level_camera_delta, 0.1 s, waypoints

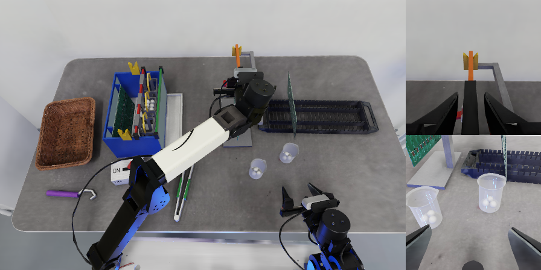R 271 766 227, -16 38 91, 99 7 15, 78. L 104 588 519, -1 26 97, 100 0 1, 25. Camera 870, -2 88 48, 100 2 0

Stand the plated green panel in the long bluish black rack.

R480480525503503501493 L500504498498500502507
